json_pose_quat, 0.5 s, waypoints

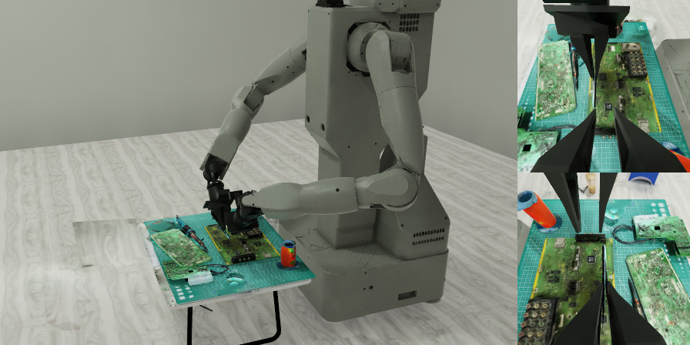R 477 9 82, 1 67 -75, 100 0 1, 8. L 456 98 108, -1 -71 -71, -100 0 1, 27. Camera 934 1717 926, -31 -89 -34, -95 33 0
{"right": {"position": [0.477, 0.009, 0.082], "rotation": [0.249, -0.660, -0.661, -0.256], "gripper": 0.008}, "left": {"position": [0.456, 0.098, 0.108], "rotation": [0.274, 0.653, -0.653, 0.266], "gripper": 0.027}}

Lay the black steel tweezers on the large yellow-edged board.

{"right": {"position": [0.464, 0.000, 0.090], "rotation": [0.254, -0.658, -0.663, -0.250], "gripper": 0.001}, "left": {"position": [0.463, 0.089, 0.106], "rotation": [0.270, 0.658, -0.651, 0.267]}}
